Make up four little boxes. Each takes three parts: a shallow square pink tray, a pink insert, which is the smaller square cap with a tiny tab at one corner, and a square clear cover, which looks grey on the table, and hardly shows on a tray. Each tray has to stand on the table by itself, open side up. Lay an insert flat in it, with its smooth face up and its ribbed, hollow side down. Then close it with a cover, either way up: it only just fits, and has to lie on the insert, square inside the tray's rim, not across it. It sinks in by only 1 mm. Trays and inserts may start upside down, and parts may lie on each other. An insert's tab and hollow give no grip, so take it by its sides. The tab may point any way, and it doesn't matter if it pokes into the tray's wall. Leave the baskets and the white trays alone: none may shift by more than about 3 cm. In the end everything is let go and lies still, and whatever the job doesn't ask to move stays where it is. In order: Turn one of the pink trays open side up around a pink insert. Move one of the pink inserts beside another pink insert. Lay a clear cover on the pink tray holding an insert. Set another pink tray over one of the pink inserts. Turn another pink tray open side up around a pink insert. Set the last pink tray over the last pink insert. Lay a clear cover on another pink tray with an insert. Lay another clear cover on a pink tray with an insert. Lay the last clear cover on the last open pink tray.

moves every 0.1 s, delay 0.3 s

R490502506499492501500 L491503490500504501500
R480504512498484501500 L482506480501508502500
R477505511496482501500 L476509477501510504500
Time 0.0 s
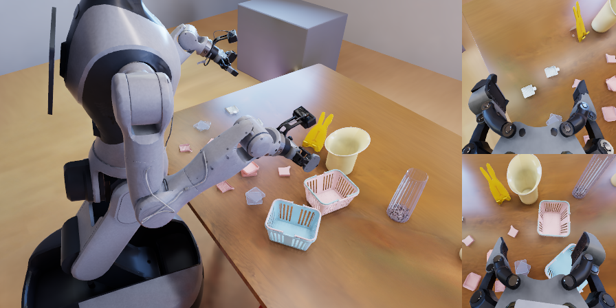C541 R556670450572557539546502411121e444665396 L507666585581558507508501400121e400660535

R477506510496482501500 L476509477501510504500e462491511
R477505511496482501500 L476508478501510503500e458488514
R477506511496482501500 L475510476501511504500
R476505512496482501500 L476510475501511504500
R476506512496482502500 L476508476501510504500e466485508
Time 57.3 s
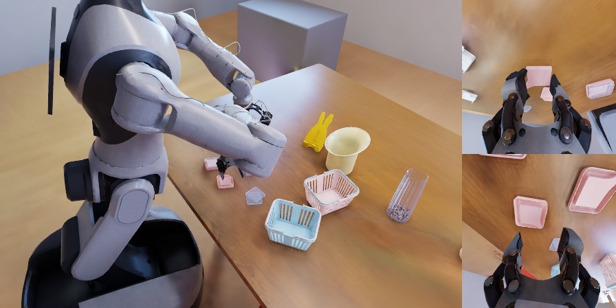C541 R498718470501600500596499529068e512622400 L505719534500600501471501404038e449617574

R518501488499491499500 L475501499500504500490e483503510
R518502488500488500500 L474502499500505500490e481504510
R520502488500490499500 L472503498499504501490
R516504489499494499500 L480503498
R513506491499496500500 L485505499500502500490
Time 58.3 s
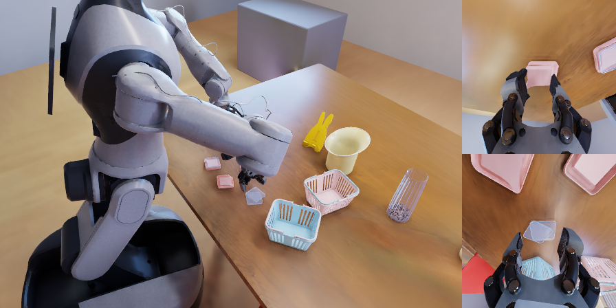C541 R515720460501600501580499559068e513615393 L483721533500600501459501409038e436617583

R505504495 L493503500500501500490
R505504496500498500500 L493503500
R504502498 L496502500
R502501498 L498501500
hold
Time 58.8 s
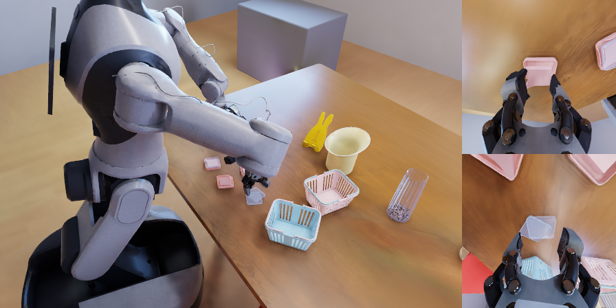C541 R518722458501600500578499562068e513615392 L480722533500600501458501409038e435617583

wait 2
R499503500 L499502500
R499506500 L499504500
R499508500 L499506500500501500490
R498509500 L500507500
R498506500 L500505500
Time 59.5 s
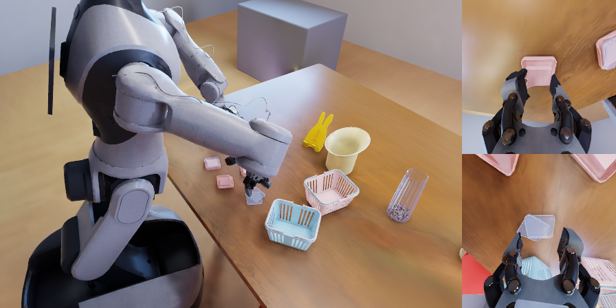C541 R519723457501600500578499563068e513615392 L479723533500600501458501409038e434617583

R498503500 L500502500
R498502501
R499501501
hold
hold
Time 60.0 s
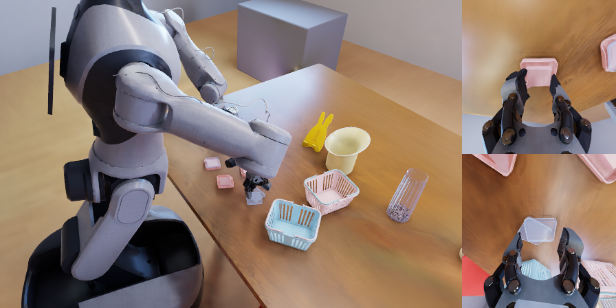C541 R518725457501600500578499563068e513616393 L479725533500600501458501409038e434618583

hold
R500500500500500500474 L500500500500501500531
R500500500500500500474 L500500500500501500531
R500500500500500500483 L500500500500500500523
R500500500500500500494 L500500500500500500506
R500500500500500500494
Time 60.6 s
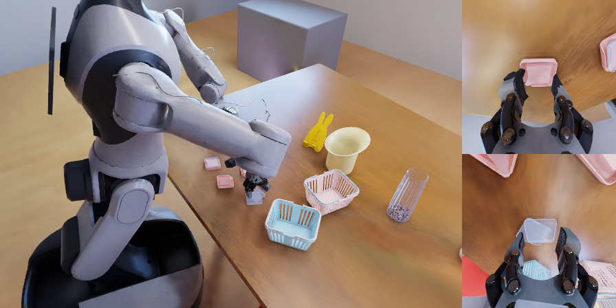C541 R518726457501600500578499563055e513616393 L479725533500600501457501410053e434618583

R500500500500500500494
R500500500500500500504
R500491500 L500492500
R500482500 L500484500
R499478512500506500500 L495482510500503500500
R498480525500511500500 L491485518500506500500
R496486535501513499500 L486491528501508500500
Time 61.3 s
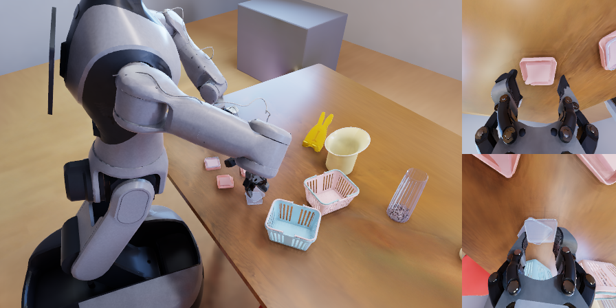C541 R518724457501600500578500562049e513616393 L478723533500600501456501410067e434617584

R497492536501514499500 L482495531500510500500
R497496524501510500500 L487498524500507500500
R496498524500510500500 L487499524500507500500
R496499527500513500500 L485499526500510499500e474493508
R495498526501509500500e497512518 L485500526501507500500e476495507
